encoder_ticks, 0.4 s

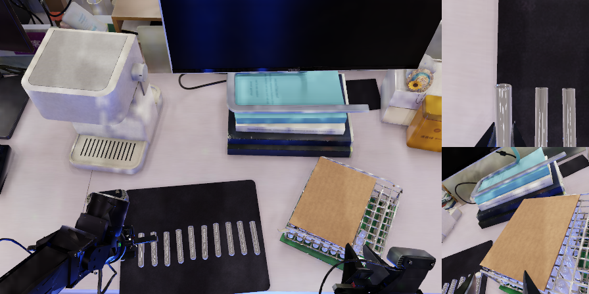R joints 36 28 9 6 22 32, 252 -200 159, 95 22 -23, 10 -89 -45, 32. L joints -17 81 45 -28 -11 -23, 305 237 50, 42 4 -91, 14 -99 2, 10. Camera 3 -1 866, 54 4 -84, 2 -100 -4
2454,2365,2156,2115,2300,2415,32,1856,2966,2555,1731,1927,1791,10

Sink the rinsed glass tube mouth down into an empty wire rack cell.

2562,2573,2205,2296,2376,2524,32,1921,2928,2550,1820,1934,1881,4
